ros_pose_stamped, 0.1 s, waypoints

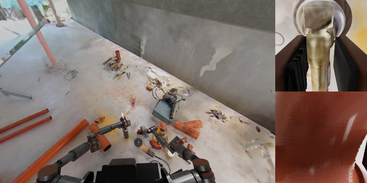R 561 -139 48, 37 21 -91, 84 35 42, 64. L 542 77 248, 16 2 -99, -22 98 -2, 19. Camera -47 -55 1486, 69 -2 -73, -4 -100 0
right_pose: {position: {x: 0.5607, y: -0.1389, z: 0.0478}, orientation: {x: 0.535, y: 0.817, z: 0.191, w: 0.100}}
right_gripper: {position: 0.0640}
left_pose: {position: {x: 0.5417, y: 0.0770, z: 0.2481}, orientation: {x: -0.112, y: 0.990, z: 0.001, w: 0.082}}
left_gripper: {position: 0.0191}

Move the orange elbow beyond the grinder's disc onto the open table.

right_pose: {position: {x: 0.5607, y: -0.1389, z: 0.0478}, orientation: {x: 0.537, y: 0.817, z: 0.189, w: 0.097}}
right_gripper: {position: 0.0234}
left_pose: {position: {x: 0.5663, y: 0.0807, z: 0.2509}, orientation: {x: -0.020, y: 0.995, z: -0.008, w: 0.094}}
left_gripper: {position: 0.0000}
